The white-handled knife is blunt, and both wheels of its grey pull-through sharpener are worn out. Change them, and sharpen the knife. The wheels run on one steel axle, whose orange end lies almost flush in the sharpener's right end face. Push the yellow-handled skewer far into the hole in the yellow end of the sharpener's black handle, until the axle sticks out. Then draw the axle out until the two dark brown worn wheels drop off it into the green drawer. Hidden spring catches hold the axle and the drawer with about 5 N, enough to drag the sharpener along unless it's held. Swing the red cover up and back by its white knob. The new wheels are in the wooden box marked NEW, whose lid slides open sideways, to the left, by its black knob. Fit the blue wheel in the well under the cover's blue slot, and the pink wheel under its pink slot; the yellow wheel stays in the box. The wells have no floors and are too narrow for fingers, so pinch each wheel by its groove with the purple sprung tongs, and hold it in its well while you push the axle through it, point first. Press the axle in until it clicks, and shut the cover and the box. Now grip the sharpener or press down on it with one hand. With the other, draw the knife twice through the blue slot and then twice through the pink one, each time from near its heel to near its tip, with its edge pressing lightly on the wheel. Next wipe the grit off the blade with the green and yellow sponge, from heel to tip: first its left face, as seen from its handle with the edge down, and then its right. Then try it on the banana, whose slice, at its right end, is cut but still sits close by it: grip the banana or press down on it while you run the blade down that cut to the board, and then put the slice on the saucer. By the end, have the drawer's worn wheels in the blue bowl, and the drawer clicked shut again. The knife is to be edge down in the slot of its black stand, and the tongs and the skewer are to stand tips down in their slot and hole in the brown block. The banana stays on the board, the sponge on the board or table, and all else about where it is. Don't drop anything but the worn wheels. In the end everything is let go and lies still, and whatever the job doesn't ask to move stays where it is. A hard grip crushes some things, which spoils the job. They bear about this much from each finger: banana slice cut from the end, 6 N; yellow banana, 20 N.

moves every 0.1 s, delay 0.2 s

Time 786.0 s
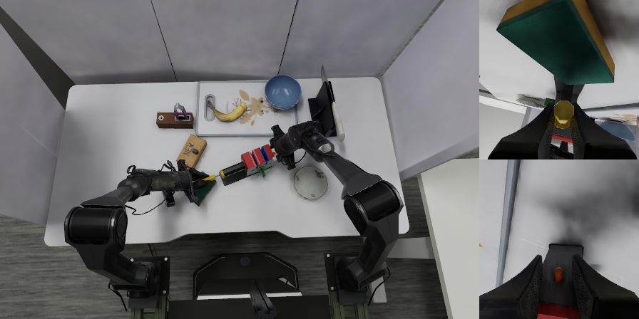C573 R528734334481597512536518408029 L475733308573565519462516591015

L509499506
L508499506
L505499505
L503499504
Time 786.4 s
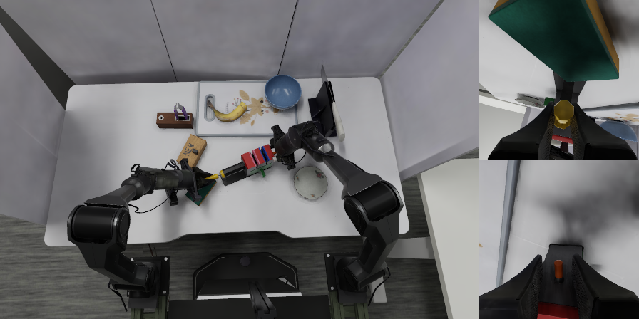C573 R528734334481597512536518408029 L477733309573565519462516591015

L502499504
L501499504
L501499503
L501499504
L501500504
L501499503
L501499503
L501499504
L501499503
L501499503
L501499504
L501499503
L501499503
L501499503
L501499503
L501499503
L501499503
L500500503
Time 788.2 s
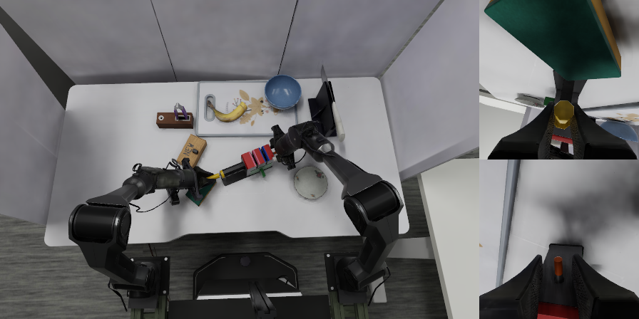C573 R528734334481597512536518408029 L478733309573565519462516591015

L500500502
hold
hold
hold
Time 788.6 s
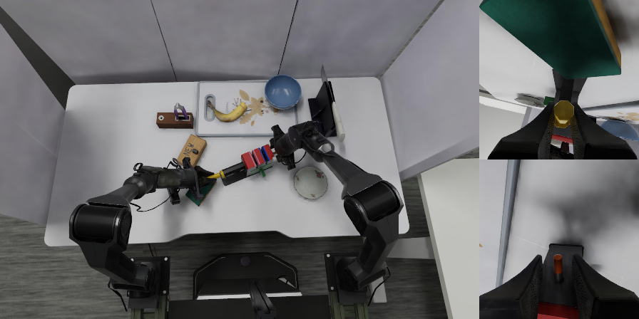C573 R528734334481597512536518408029 L478733309573565519462515591015

L499500502
R500500500500499500487
R500500499500498500487
R500500499500498500493
hold
R500500500500499500483
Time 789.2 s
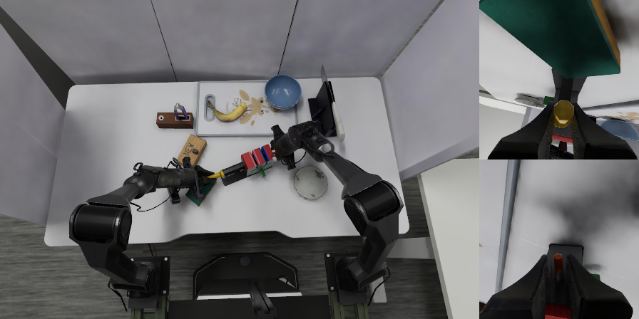C573 R528734334481597512536518409017 L478733310573565519462515591015

R500500500500499500483
R500500500500500500493
R500500500500500500493
R500500500500500500493
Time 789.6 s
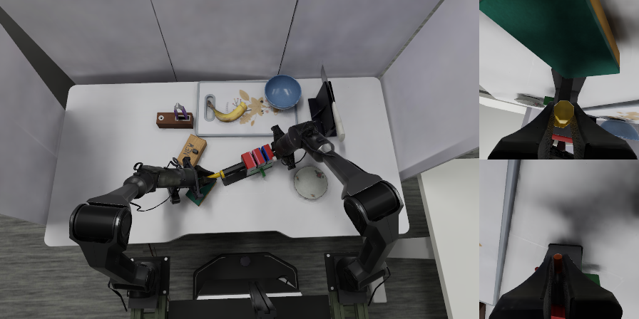C573 R528734334481597512537518409008 L478733310573565519462515591015

L495501498500499499490
L491502496
R505500502 L486503492501498498490
R511500504 L483503489500498497490
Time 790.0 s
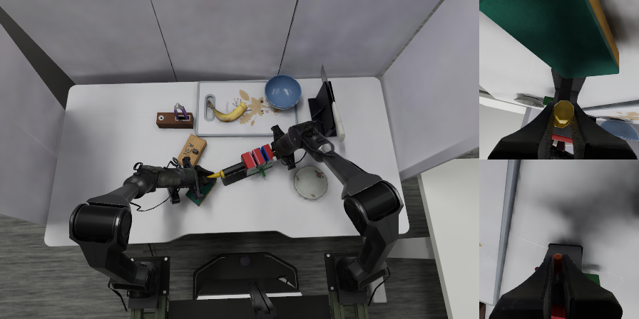C573 R528734334481597512537518409008 L477733310573565520462515591015

R516500507 L483503489500498496490
R521500508 L485502490500498497490
R522500508 L491501493
R521500507 L496501495
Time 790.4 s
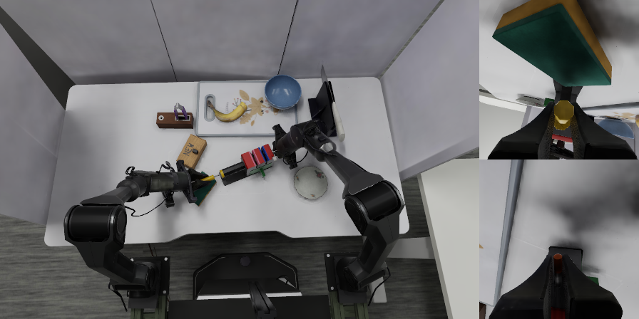C573 R531734335481597512537519409008 L472734307575563521462515591015

R518500506 L499500496500499499526
R515500505 L499500496500499499526
R510500503 L499500496499499499521
R507500501 L500499497
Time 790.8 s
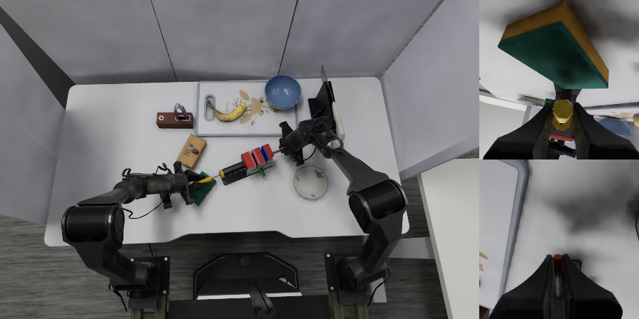C573 R536734337480597512537519409008 L471735307575563522461515591036

R505500501 L494495495
R504500500 L488490494
R504500500 L480482491503504501500
R504500500 L476476488505508502500
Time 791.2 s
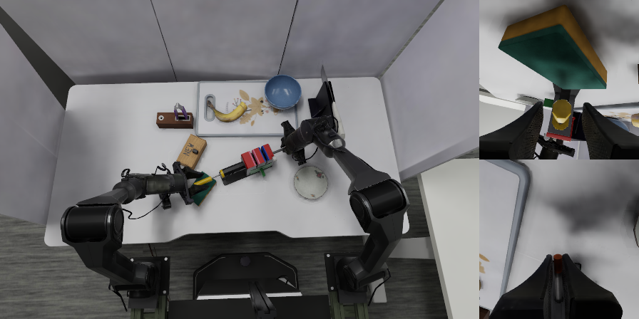C573 R536734338480597512537519409008 L469734307574563523460514590040

R504500500 L481478488511516506500
R504500500 L487482491515522510500
R504500500 L494487496520528513500
R503500500 L497490498523531515500
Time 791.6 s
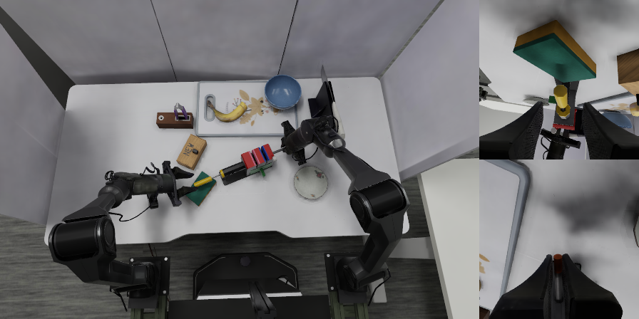C573 R537734338480597512537519409008 L462728304573566519471504596040

L500491500524534516500
L500492502525535516500
L498494506525535516488
L497495508525535517488
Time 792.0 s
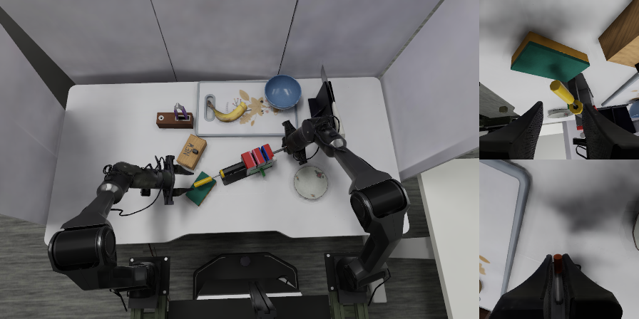C573 R537734338480597512537519409008 L461726305566574512507478597040

L496494512525535517493
L496494514525535518500
L496494517525535518500
L496494519524536518500
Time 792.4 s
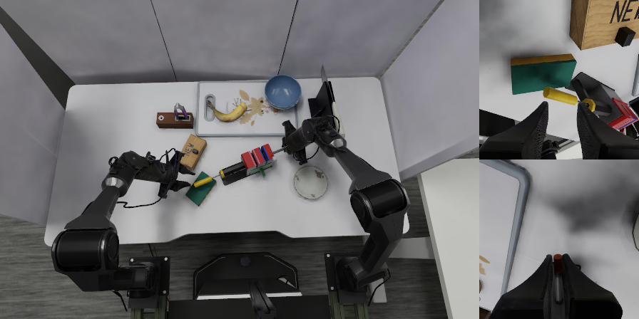C573 R537734338480597512537519409008 L459725308555583508548461578029

L496494522524536518500
L497494524523536518500
L499496526521536519500
L500496528521537519500
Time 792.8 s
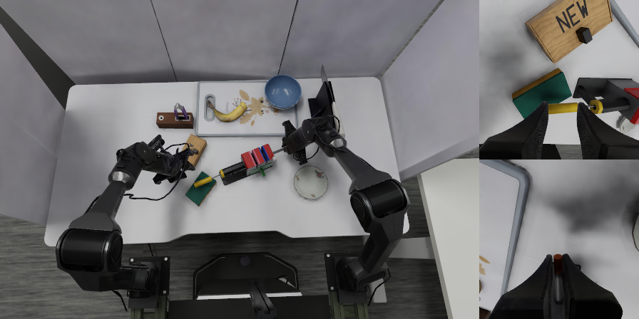C573 R537734338480597512537519409008 L457723315541590509581459542029

L502497530520537519500
L503498531519537519500
L505500532518535519500
L506501531517533519500
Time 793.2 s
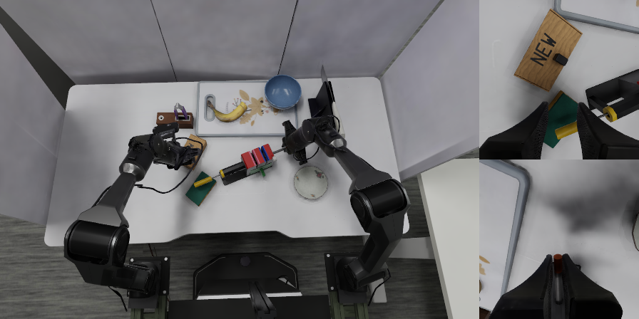C573 R537734338480597512537518409008 L457722326525596515597476493029

L506508527514528516500
L505513524512524513500
L503518516508515508500
L502520510505508504500
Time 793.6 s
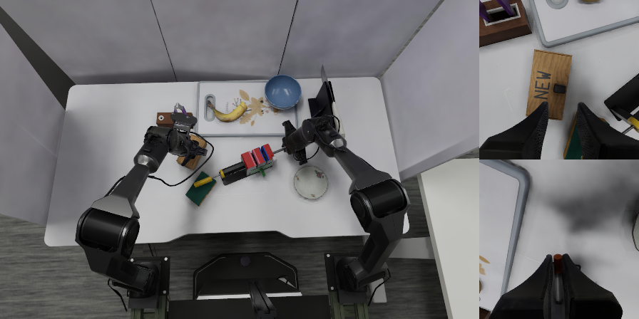C573 R537734338480597512537518409008 L459725334515597521593493464029

L502514505503503501500
L501509500
L501504499
L501502498
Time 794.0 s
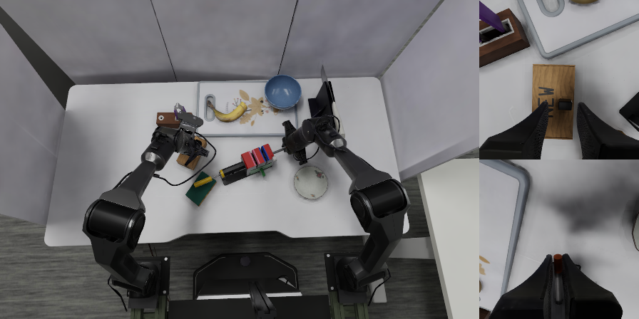C573 R537734338480597512537518409008 L459729337514596524591497459029

L501502498
L501502498
L500502498
L500502498
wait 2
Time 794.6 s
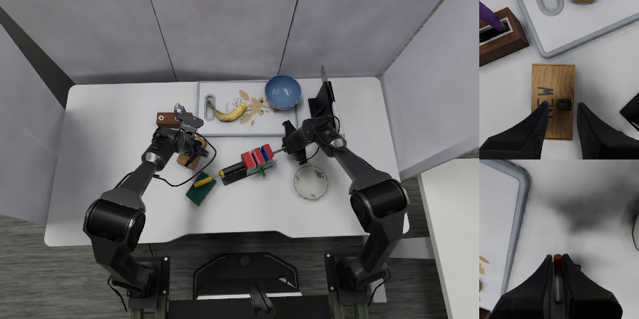C573 R537734338480597512537518409008 L459729337514596524591497459029

hold
hold
hold
hold
